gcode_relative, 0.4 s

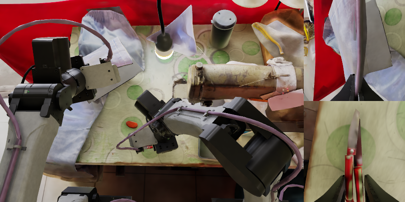R 203 40 32, -6 19 -98, 95 30 0, 20. L 321 215 279, 64 -3 -77, -75 -22 -62, 2. Camera -2 3 859, 39 7 -92, 3 -100 -6

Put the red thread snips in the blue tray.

T1 G91 G1 X-15.9 Y-60.5 Z37.1 A1.1 B-9.7 C-9.0 S9.3
T2 G91 G1 X0.0 Y0.0 Z0.0 A0.0 B0.0 C0.0 S0.0
